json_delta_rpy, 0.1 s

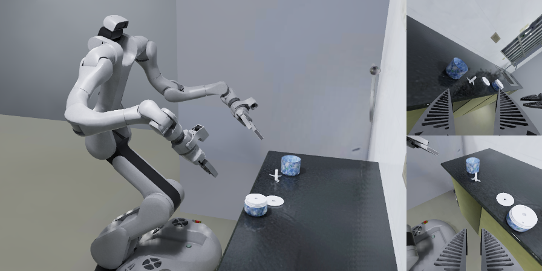R 379 -272 131, 38 51 -77, 80 -60 0, 30. L 460 218 143, 59 -74 -31, -42 -61 67, 100. Base. Camera 827 -1812 874, -28 90 -34, 95 30 0

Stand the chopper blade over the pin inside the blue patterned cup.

{"left": {"grip": 0.85}, "base": {"forward": 4.9, "left": 0.8, "turn_left": 0.0}}
